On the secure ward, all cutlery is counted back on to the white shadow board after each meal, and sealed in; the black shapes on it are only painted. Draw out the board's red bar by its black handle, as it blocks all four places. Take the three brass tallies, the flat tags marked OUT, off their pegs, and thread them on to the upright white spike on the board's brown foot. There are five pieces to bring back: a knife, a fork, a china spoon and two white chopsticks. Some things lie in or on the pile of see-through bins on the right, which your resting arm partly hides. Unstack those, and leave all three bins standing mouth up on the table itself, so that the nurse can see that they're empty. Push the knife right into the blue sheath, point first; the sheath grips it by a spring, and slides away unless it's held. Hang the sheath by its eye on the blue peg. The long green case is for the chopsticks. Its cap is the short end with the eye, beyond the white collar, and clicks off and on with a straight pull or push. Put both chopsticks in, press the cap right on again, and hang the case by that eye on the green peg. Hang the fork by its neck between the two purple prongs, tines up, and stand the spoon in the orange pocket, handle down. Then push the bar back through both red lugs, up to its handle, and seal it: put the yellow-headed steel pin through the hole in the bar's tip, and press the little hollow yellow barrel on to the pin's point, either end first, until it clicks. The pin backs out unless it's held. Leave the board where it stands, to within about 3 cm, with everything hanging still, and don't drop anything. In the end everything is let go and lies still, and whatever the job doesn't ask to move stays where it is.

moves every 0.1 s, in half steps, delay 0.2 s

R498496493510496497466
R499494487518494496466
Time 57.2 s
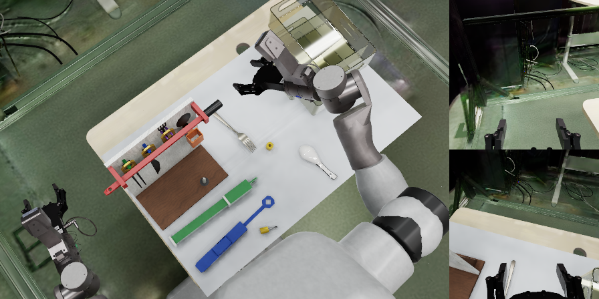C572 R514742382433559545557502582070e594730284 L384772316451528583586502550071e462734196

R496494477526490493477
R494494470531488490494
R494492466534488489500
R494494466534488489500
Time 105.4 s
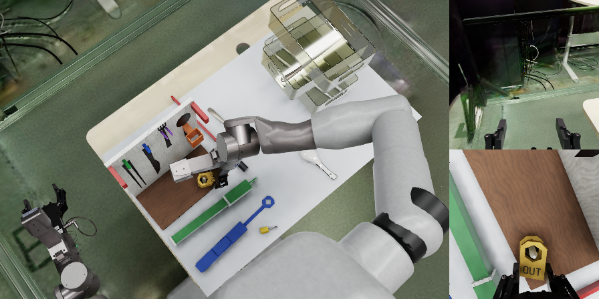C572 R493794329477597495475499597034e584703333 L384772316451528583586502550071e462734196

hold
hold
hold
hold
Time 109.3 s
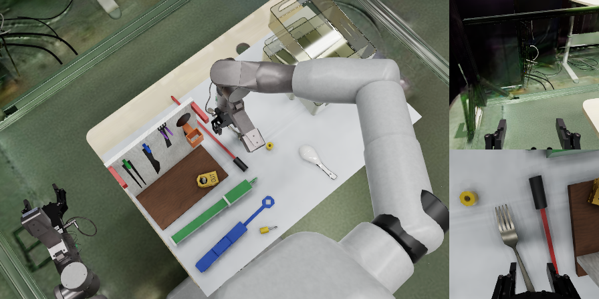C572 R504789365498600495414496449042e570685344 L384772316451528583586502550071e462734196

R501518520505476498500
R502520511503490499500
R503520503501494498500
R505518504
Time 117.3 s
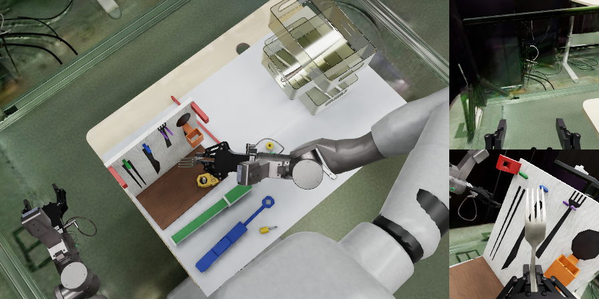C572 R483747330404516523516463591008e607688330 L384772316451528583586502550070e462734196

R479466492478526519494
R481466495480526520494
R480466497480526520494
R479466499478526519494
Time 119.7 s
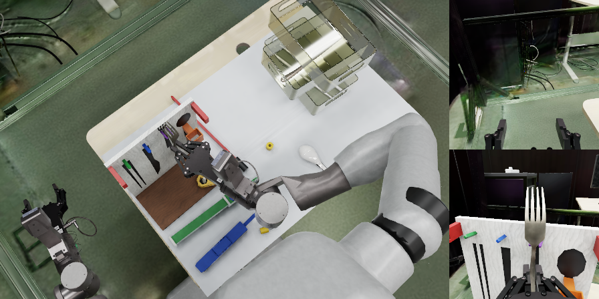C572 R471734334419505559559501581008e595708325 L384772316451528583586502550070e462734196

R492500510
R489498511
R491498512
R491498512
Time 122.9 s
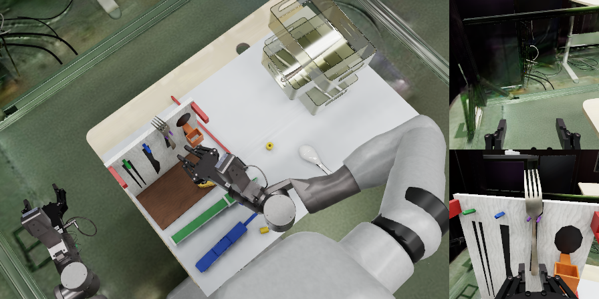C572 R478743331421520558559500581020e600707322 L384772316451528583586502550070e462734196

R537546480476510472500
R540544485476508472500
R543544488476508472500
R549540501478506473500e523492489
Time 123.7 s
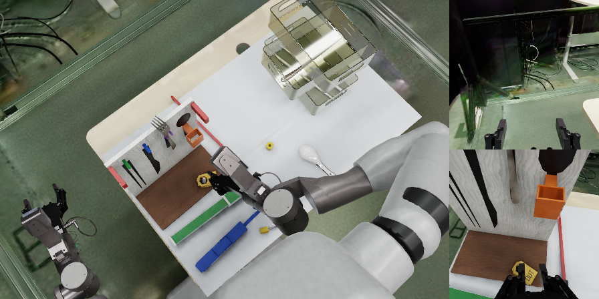C572 R495762327444565551567499574020e606705320 L384772316451528583586502550070e462734196

R540520519488502487500
R530512522493502491500
R532514518489500489500
R549520529486500486500
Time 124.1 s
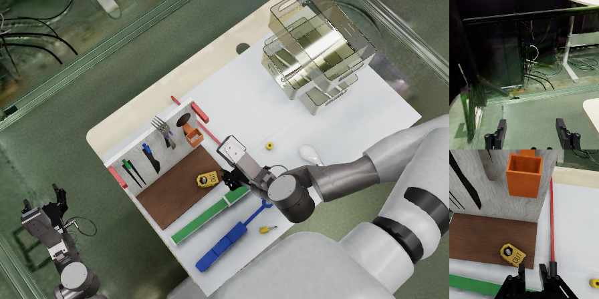C572 R503768328452576544568501573020e610699321 L384772316451528583586502550070e462734196

R558526534485502484500e529460502
R550522532490504486500e522472500
R551524523489504485500
R559530520485502482500
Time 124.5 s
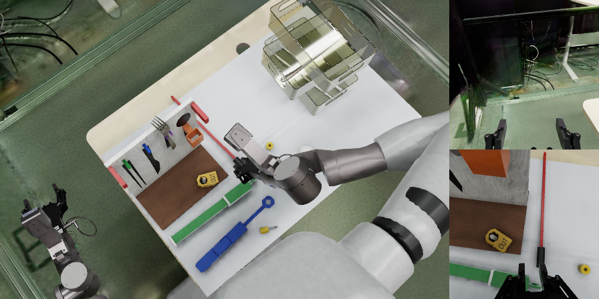C572 R513772333460584536569501572020e614693322 L384772316451528583586502550070e462734196

R565530533486504480500
R540516524493504489500
R539514521494504487500
R552524515490504481500
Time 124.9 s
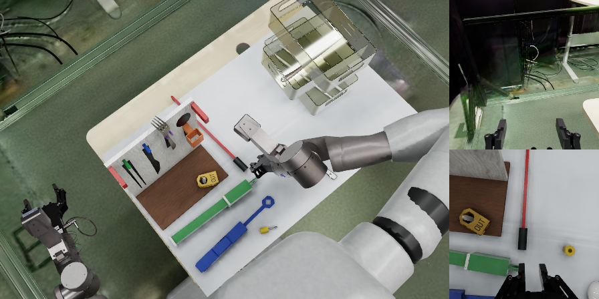C572 R524778336472592528571500571020e616688323 L384772316451528583586502550070e462734196

R559528524490506481500
R554524522491506484500
R551522517492506482500
R556524515490506481500
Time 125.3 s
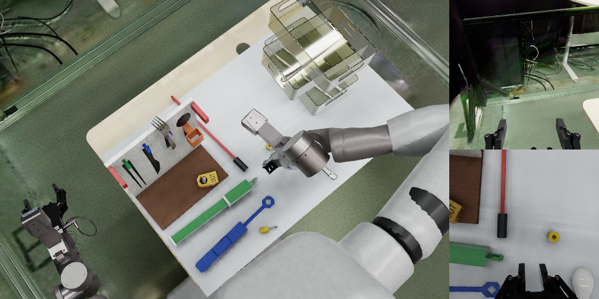C572 R535784338484596521572497569020e617686323 L384772316451528583586502550070e462734196

R560526516490506481500
R548518516493504485500
R552514511490504486500
R563514504485504484500
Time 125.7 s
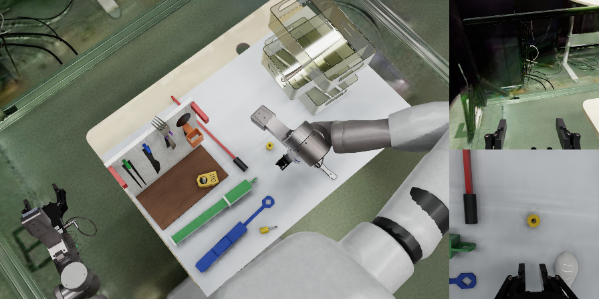C572 R546789340498599515574492567020e617685324 L384772316451528583586502550070e462734196

R576514507483504483500
R547506507491504490500
R547494500488502493500e513478494
R550486487480500497500
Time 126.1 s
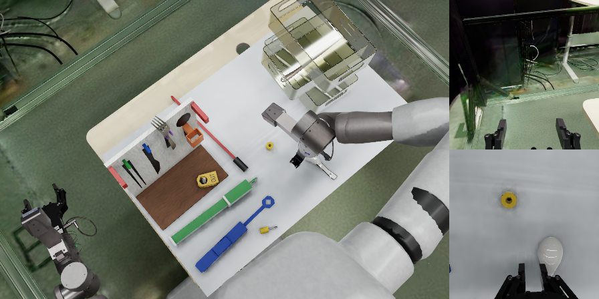C572 R558792341508600505575491566020e618682324 L384772316451528583586502550070e462734196

R558486494482502496500
R547488494486502497500
R527492497493500497500
R516506502496500499500
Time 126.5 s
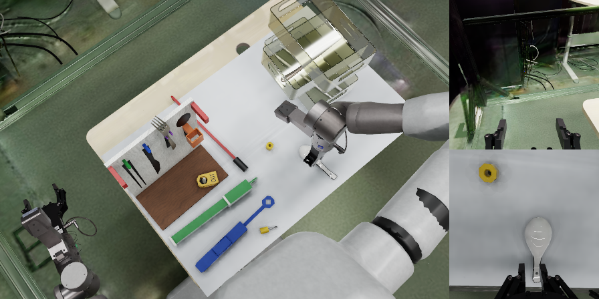C572 R567789337509599492575499567020e621677323 L384772316451528583586502550070e462734196

R509516499
R511520498496500499500
R508518495
R505514498496500500500
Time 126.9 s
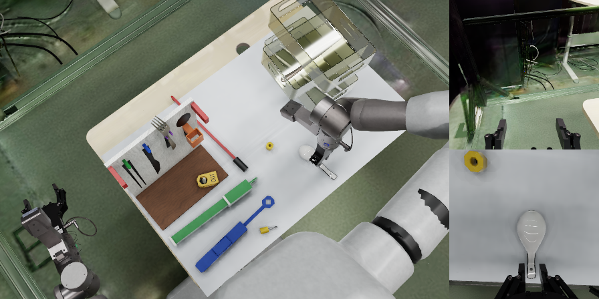C572 R570792337510599490574499567020e621676323 L384772316451528583586502550070e462734196

R506512496
R507512498
R506514496
R503510497
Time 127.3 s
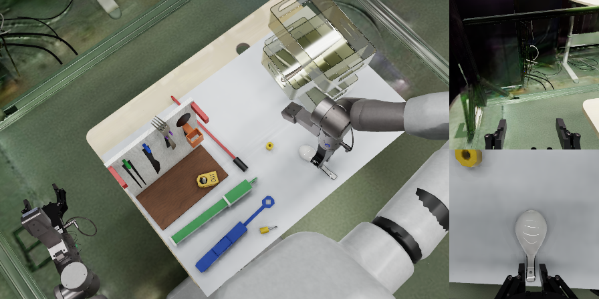C572 R571794337510599488574500567020e621678323 L384772316451528583586502550070e462734196

R501504498
hold
hold
hold
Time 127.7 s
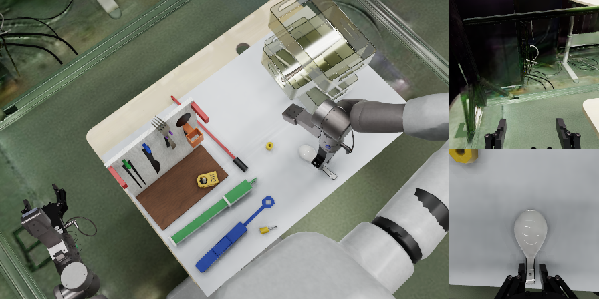C572 R571796337510599488574501567020e620679323 L384772316451528583586502550070e462734196

hold
R501504498498498499509
R501510496498494499509
R501508498498496499506
R501508498
R499512502
R500510500500498500500
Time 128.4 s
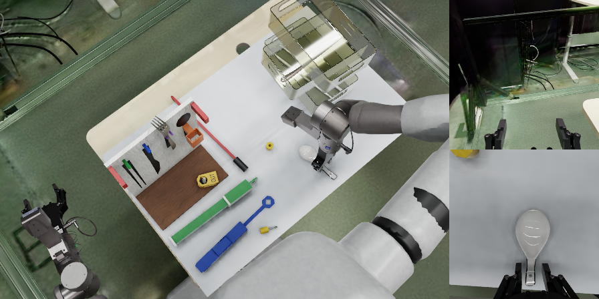C572 R572797336511598487573501569028e620680323 L384772316451528583586502550070e462734196

R500510500
R500512500
R499508497
hold
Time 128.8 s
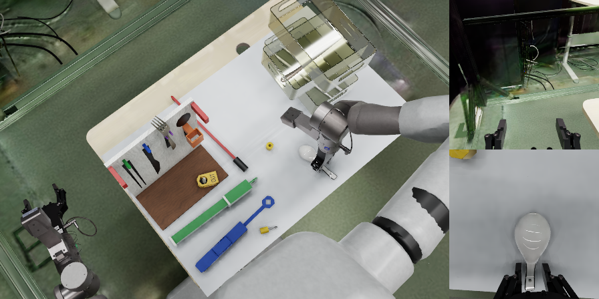C572 R572800337511599487572501569028e619682323 L384772316451528583586502550070e462734196

hold
hold
hold
R500500500500500500472
R500500500500500500472
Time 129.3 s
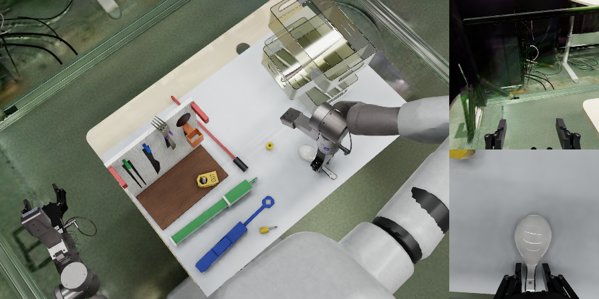C572 R572800336511599487572501569028e619682323 L384772316451528583586502550070e462734196

R500500500500500500483
R500500500500500500485
R500500500500500500486
R500500500500500500486
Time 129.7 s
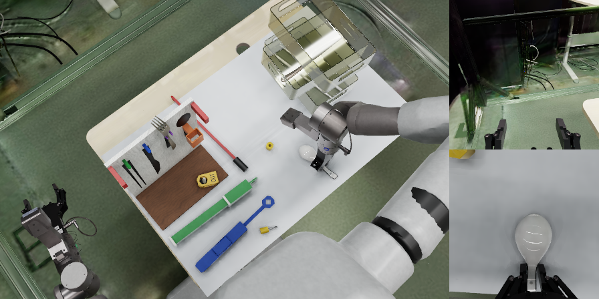C572 R572800336511598487572501569016e620681323 L384772316451528583586502550070e462734196

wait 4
R500472500
R500444500
R472444507511496504490
R445456509518494509490
R441468499514494509490
R439486503518494509490
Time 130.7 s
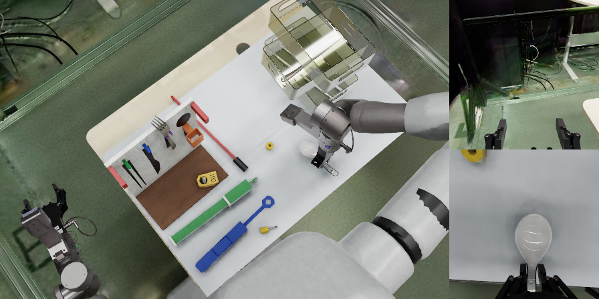C572 R567791336509599493571498570016e621678323 L384772316451528583586502550070e462734196

R428500503522494510490
R421506494519492511490
R423502495520492514490
R421496494523492517490
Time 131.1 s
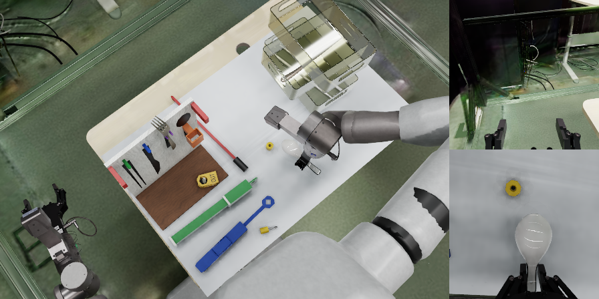C572 R554790338504600507569492572016e619682323 L384772316451528583586502550070e462734196

R441496493516494514490
R444488490517494517490
R437480498524494522490
R457486488513494516490
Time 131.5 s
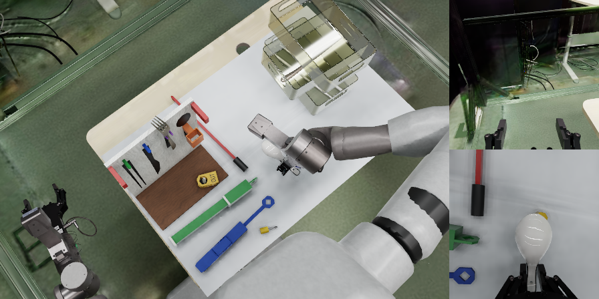C572 R541788339492597523567488573016e617687322 L384772316451528583586502550070e462734196

R467486490510496514490
R460478500516496519490
R459476495516494519490
R467480490511496515490
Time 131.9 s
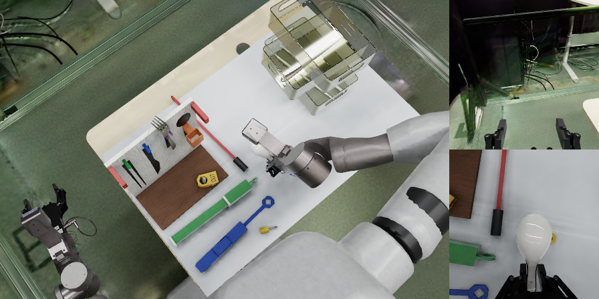C572 R532784338478591535566488574016e617689321 L384772316451528583586502550070e462734196

R462472492515496518490
R452462493521494525490
R447458489522496527490
R445456486522496527490
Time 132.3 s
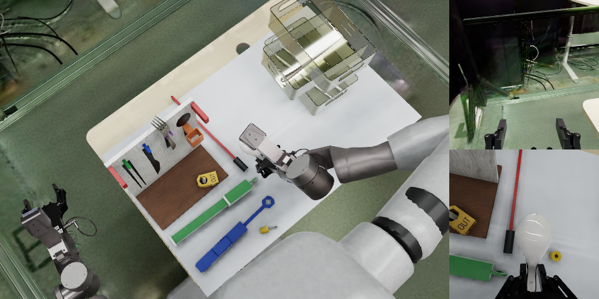C572 R523778338464582545565488575016e618690320 L384772316451528583586502550070e462734196

R442450483522498525490
R443448481521500525490e492546476
R450456479514500520490e492544476
R463466484511502515490
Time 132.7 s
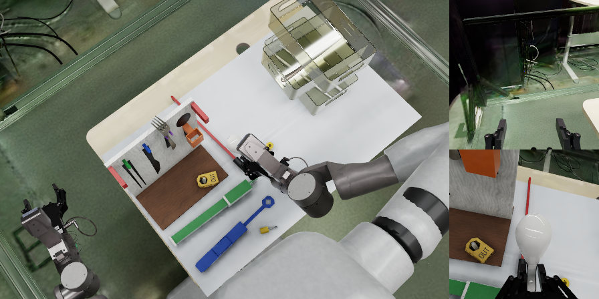C572 R511767336449565557567487573016e617696318 L384772316451528583586502550070e462734196

R459456489513504516490
R454448487514504520490
R446430490518502526490
R444418496521502529490
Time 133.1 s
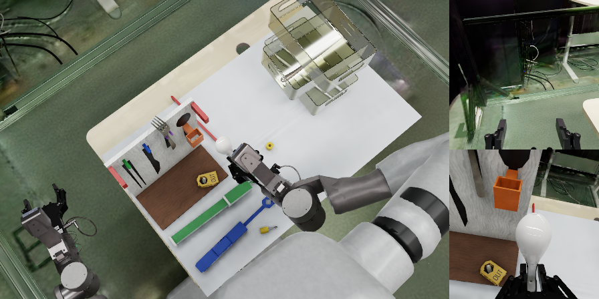C572 R503758334444552564570488570016e614703313 L384772316451528583586502550070e462734196

R445408505518504532490e486540469
R448406513517504534490e487536467
R457406523515504533490
R459406525515502533490
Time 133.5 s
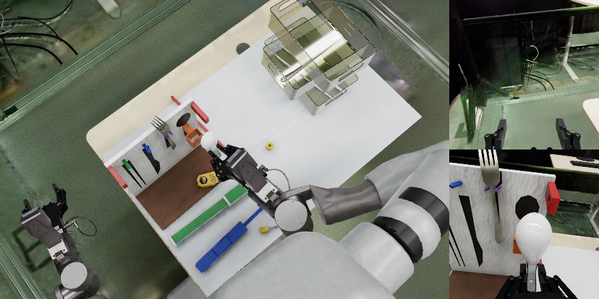C572 R492740335436529572573494568016e610710310 L384772316451528583586502550070e462734196

R467440526511502521490e484522486
R479480522505500508490e490520481
R489502519
R492500516
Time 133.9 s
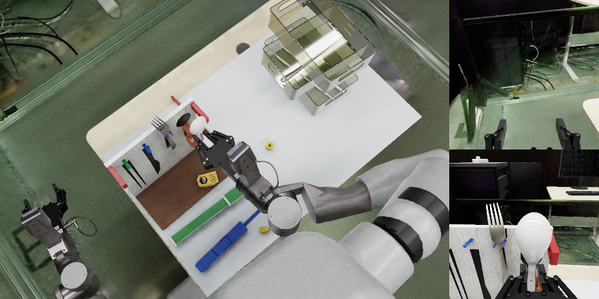C572 R486729339433514573574501567016e607714307 L384772316451528583586502550070e462734196

R491498514
R491498514504502501490
R490498515e493510491
R491498512
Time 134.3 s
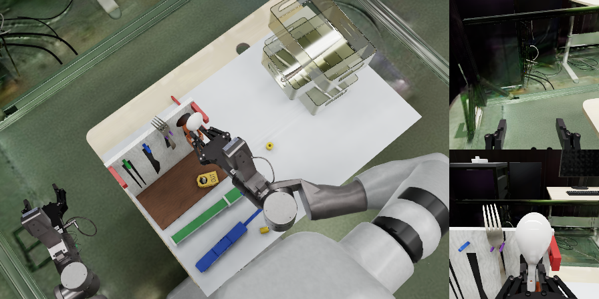C572 R484729341434513574574501567016e606716306 L384772316451528583586502550070e462734196

R497498507
hold
hold
hold
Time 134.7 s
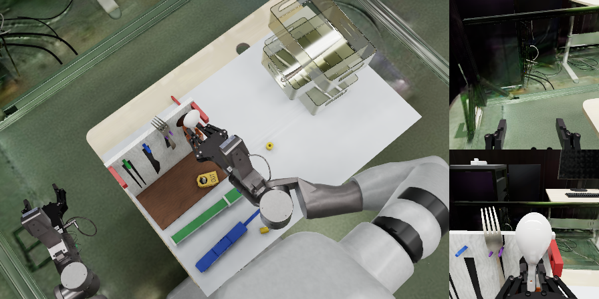C572 R483729343434512574575501567016e605717305 L384772316451528583586502550070e462734196

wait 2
R499506502
R497512503
R497512503
R497512501
R498512499
R501512498
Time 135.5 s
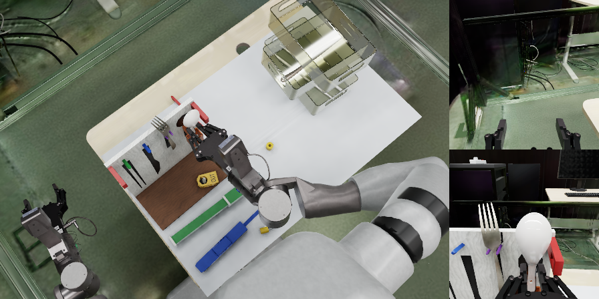C572 R483731344434512574575500566016e605717305 L384772316451528583586502550070e462734196

R501512498
R499514497
R498516499
R500500500
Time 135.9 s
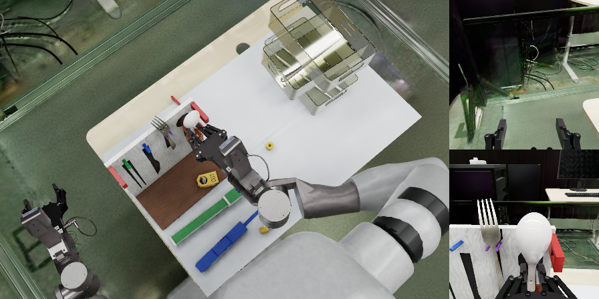C572 R482732344434512574575501566016e605718305 L384772316451528583586502550070e462734196

R500500500
hold
hold
hold
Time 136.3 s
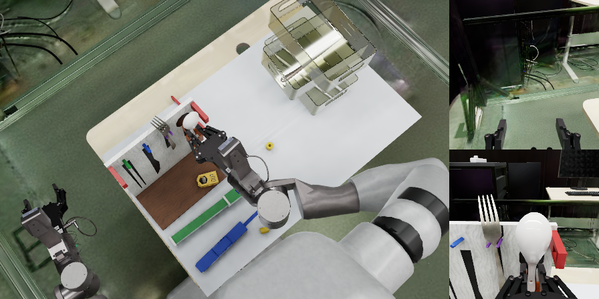C572 R482733343434512574575500567016e604718305 L384772316451528583586502550070e462734196

hold
R501502496
R505506493
R505514493
R504518495
R503516497
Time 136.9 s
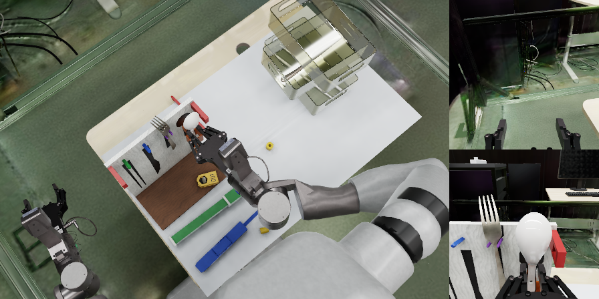C572 R483734343434512574575501567016e605718304 L384772316451528583586502550070e462734196

R501514496
R501516498
R501514498
R501514498
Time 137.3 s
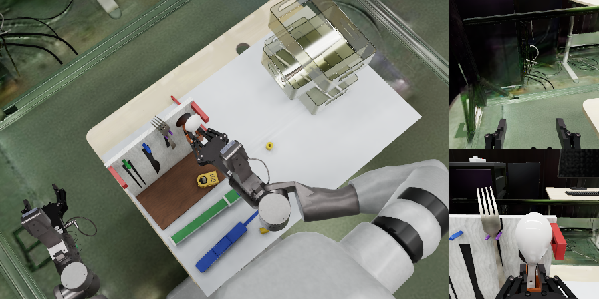C572 R483737343434512574575501566016e605718304 L384772316451528583586502550070e462734196

R499514497
R499514497
R499508497
R501504498
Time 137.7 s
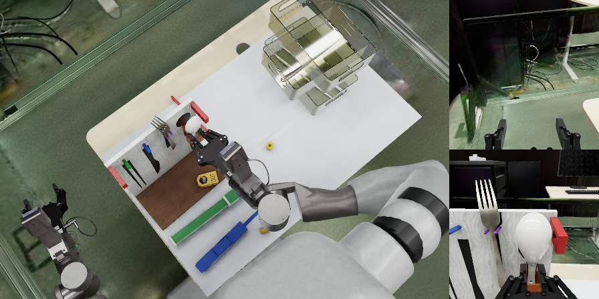C572 R483739343434512574575500566016e604718304 L384772316451528583586502550070e462734196

hold
hold
R501502498
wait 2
R501502498500500500534
R501502498500500500534
R500502500500500500527
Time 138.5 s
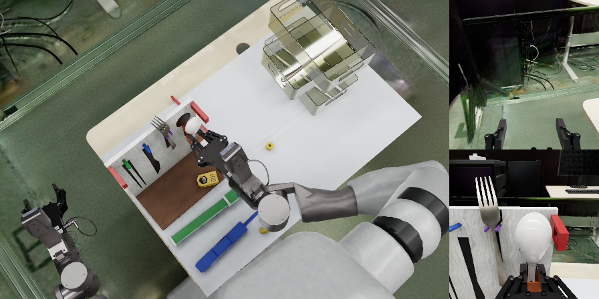C572 R483739343434512574575501566020e604719303 L384772316451528583586502550070e462734196

R500500500500500500509
hold
hold
hold
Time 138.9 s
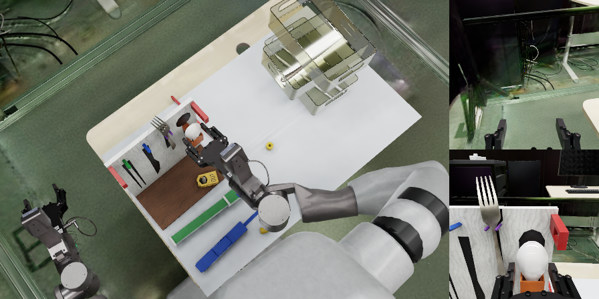C572 R483739343434512574575501567048e605718303 L384772316451528583586502550070e462734196

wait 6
R511498487
R521496474
R531498463
R537498458500496500500
R548502490498492489500
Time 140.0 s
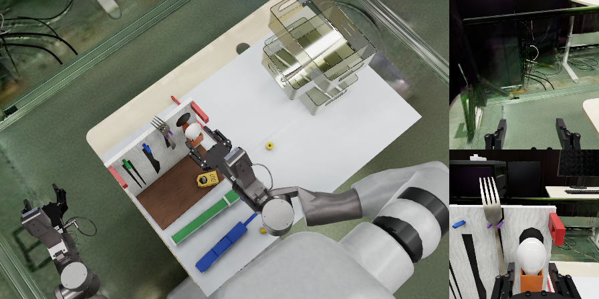C572 R487738339434511574575500566048e608716303 L384772316451528583586502550070e462734196

R557506524496492475500e560430527
R538496529500496483500e539454517
R529496536498498482500
R532502552497498473500
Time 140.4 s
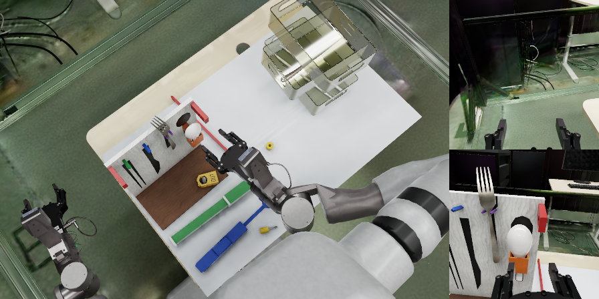C572 R495739339432519571571494570048e616707307 L384772316451528583586502550070e462734196

R526492555502498477500
R524488556502498477500
R530494562497498473500
R523486558501500479500
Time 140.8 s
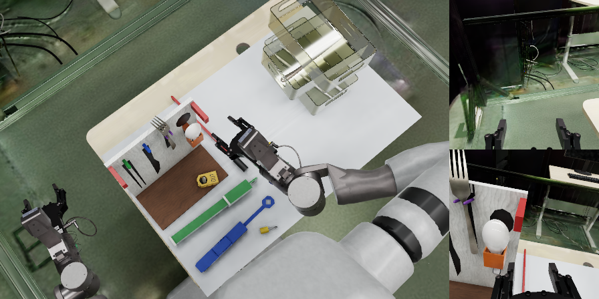C572 R501741348436535569568483571048e620697312 L384772316451528583586502550070e462734196

R521486559501500479500
R523492564495500473500
R518482560500500478500
R512480558501502481500
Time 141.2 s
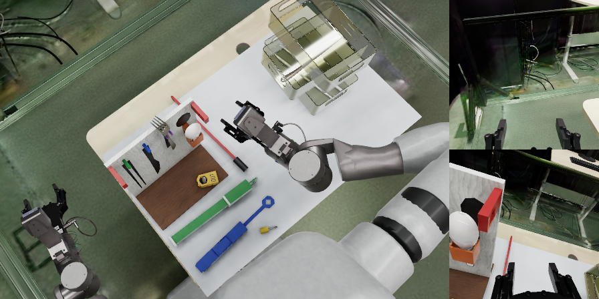C572 R507742359444549567563473573048e621689317 L384772316451528583586502550070e462734196

R516490559496504477500
R515482563496504482500
R511480557497504484500
R519482563496506482500e485516507
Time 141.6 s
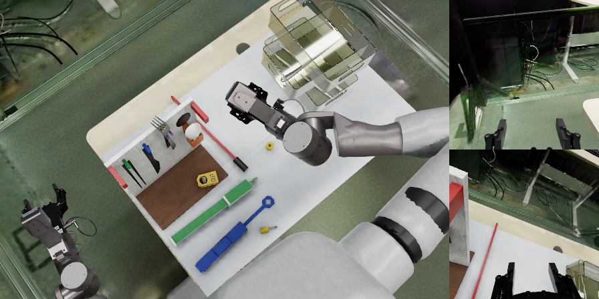C572 R510740369453559565559466573048e619686320 L384772316451528583586502550070e462734196

R525480569492510480500e479520511
R523480560493510485500
R526476555494510487500
R537480556490512486500
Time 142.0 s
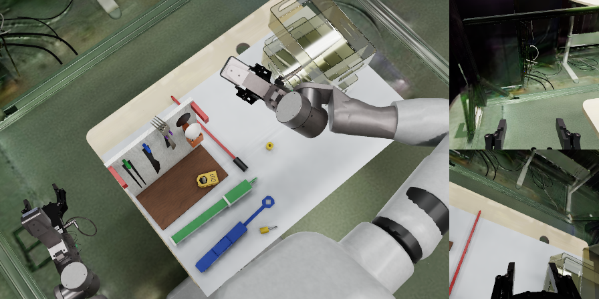C572 R516738380466569564557461572048e616688323 L384772316451528583586502550070e462734196

R538478557492512488500
R535478549493512491500e491480518
R538480542493512491500e493476519
R548478548488516491500
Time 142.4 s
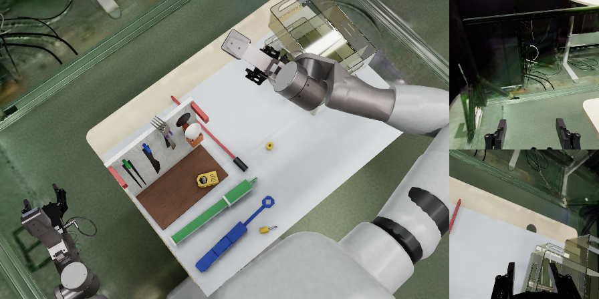C572 R523736389477576560558461571048e614687326 L384772316451528583586502550070e462734196

R554478550486518493500
R537480539491514496500
R542480535485516499500
R556482534477520500500
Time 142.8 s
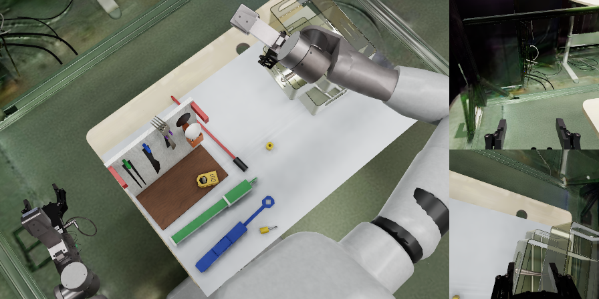C572 R532734397488583555563464569048e613682329 L384772316451528583586502550070e462734196

R548474537489516500500
R534474528490514505500
R532488512479516509500
R536484518481518510500
